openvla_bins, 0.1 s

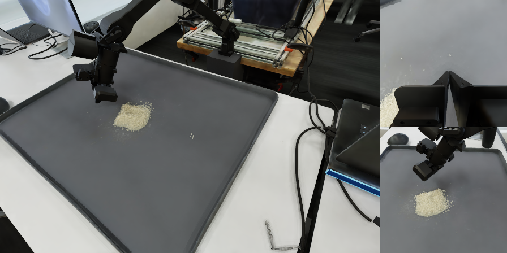R -320 -91 661, -44 75 49, -44 -65 61, 0. Camera 457, -7 -66 -75

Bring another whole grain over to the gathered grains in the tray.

147 138 118 130 118 113 0
